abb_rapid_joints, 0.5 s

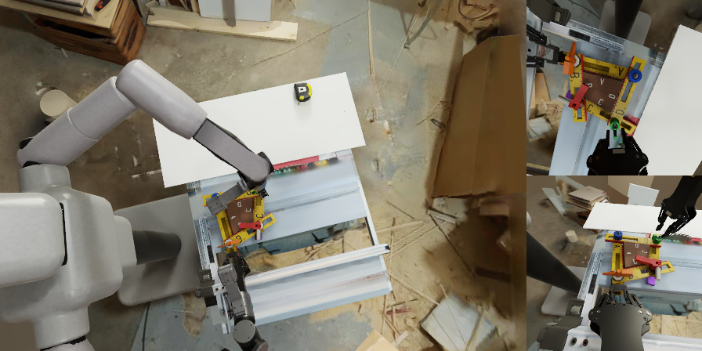R joints 66 67 -93 -98 44 -2 51, 351 -115 40, -4 78 -63, 100 6 1, 23. L joints -108 16 128 -74 -16 -23 -63, 480 79 72, 2 0 -100, -33 95 -1, 27. Camera 460 -84 1135, 4 18 -98, 97 -23 0
T_ROB_R: MoveAbsJ [66.1,66.7,-93.3,-98.2,44.0,-1.8,51.0], vmax, fine, tool0;
T_ROB_R: g_MoveTo 23.1;
T_ROB_L: MoveAbsJ [-107.7,15.9,128.2,-73.5,-16.3,-23.2,-63.0], vmax, fine, tool0;
T_ROB_L: g_MoveTo 26.9;

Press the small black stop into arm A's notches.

T_ROB_R: MoveAbsJ [64.0,66.5,-93.8,-96.7,44.5,-5.3,49.9], vmax, fine, tool0;
T_ROB_R: g_MoveTo 0.0;
T_ROB_L: g_MoveTo 28.0;
